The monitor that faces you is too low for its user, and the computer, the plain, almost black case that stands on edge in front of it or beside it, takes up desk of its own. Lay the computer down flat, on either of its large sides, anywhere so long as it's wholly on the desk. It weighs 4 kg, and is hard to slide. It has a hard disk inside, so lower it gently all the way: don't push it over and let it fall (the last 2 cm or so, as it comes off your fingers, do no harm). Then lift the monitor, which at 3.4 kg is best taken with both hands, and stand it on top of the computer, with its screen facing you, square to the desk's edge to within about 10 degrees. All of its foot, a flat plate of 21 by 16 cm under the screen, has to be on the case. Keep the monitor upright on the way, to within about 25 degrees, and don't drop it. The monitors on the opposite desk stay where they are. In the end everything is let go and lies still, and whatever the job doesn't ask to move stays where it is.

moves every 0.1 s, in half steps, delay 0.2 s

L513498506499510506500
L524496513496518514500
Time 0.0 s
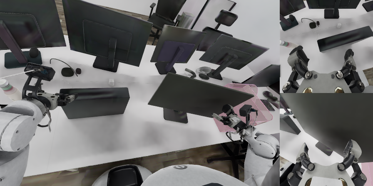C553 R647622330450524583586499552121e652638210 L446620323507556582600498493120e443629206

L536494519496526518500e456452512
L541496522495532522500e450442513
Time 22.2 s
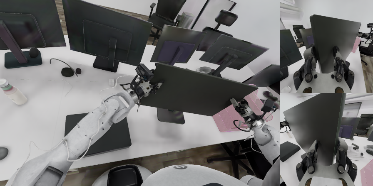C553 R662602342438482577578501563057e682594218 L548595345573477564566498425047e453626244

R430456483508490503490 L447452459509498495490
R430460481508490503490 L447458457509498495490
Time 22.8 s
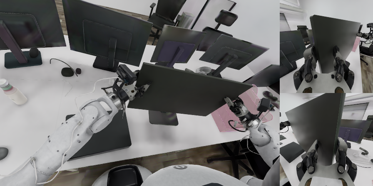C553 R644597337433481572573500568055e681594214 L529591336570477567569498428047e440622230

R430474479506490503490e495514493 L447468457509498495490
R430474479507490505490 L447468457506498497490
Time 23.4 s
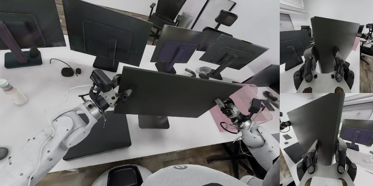C553 R626597332429481567568501573053e680596212 L511590326567476570572498431046e430611212

R430476477506490503490 L449474459506498497490
R430476477506490503490 L449476461506498499490e478406457
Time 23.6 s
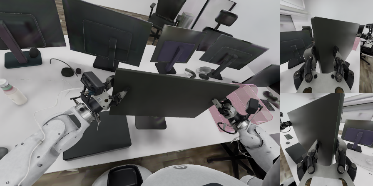C553 R620596331427480566567500574052e680596212 L505589322566475571573498432045e427605207

R426476478506490503490 L445476460506496499490e485400458
R430478479505490505490 L450478463504496499490
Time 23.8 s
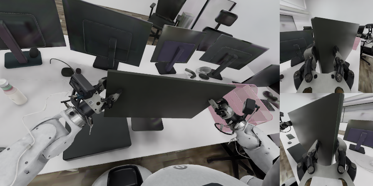C553 R614596329426480564565500576051e681596212 L499589319565475572574498432045e424596202

R429478476505488505490 L448482463
R421476473506488503490 L441482458504498497490e540572415
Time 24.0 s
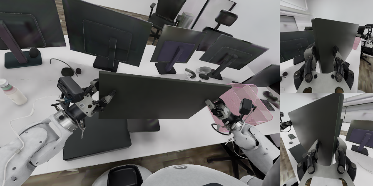C553 R609596328425480563564501577051e681596213 L495589316564475572575499433045e423589199

R425474474508488503490e503508525 L442478464506496497490
R425472474507488505490e504506529 L444476466508494499490
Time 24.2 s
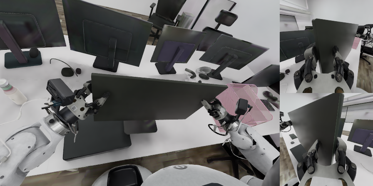C553 R602597327423481561562501578051e681595216 L488589312563475573575498434044e426592191

R421472473507488505490 L440476466506494499490
R425472472506488503490 L444476468506496499490
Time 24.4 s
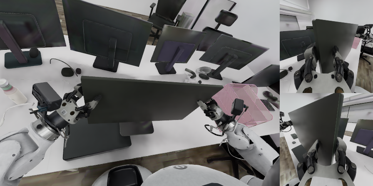C553 R598597326422481560561501579051e682595217 L484589309563475574576498435043e429597185

R425472472508486503490 L444478468506496497490
R421472473507486505490 L440478468506496497490
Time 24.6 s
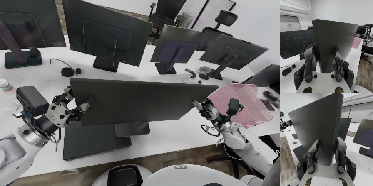C553 R590597324421481558559501581050e683595222 L476589305561475575577499437043e433600179

R425474474507488505490 L445476470506496499490
R425474472505488505490 L445476470506496499490
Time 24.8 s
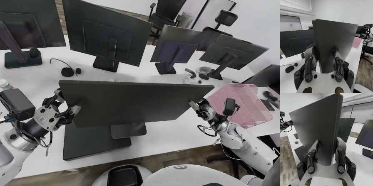C553 R584596323419481556557501582049e683594226 L470589302560475576578498438043e435601175

R421472471505486505490 L439476470506496499490
R427472472508486503490 L445478472504496499490
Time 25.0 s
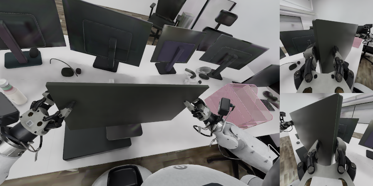C553 R577597322418481554555501584049e684592232 L464589300559475577579499439043e438602172

R427472474508488503490 L445476472506496499490
R421472473507488505490 L441476472506496497490
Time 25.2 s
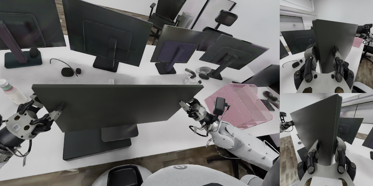C553 R571597321417481552553502585047e684590239 L458589297558475578580499440043e439602170

R437472475507488505490 L457476478506498497490e499482492
R443474474507488505490 L462478481506498499490e495478493
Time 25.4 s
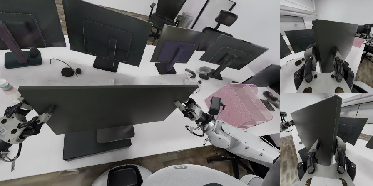C553 R564596320416481550551502586047e683587246 L452589294556475579581499442043e440602169

R440480478507490505490 L459482478
R442486478508490503490 L460488481506500499490
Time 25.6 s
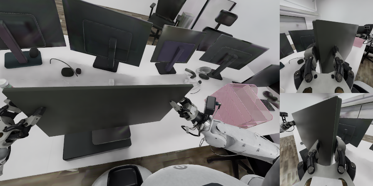C553 R559596319415480548549501587046e681584254 L447589292555474580582498443043e441601168

R450490481506490503490 L470492486
R466492485507492505490 L483496492506500499490e494488501
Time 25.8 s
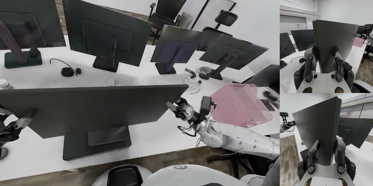C553 R554597318414480547547502588046e678582261 L442589290554475580583499444043e440600167

R476494487507494505490 L493498495
R486496486507494505490 L502500498
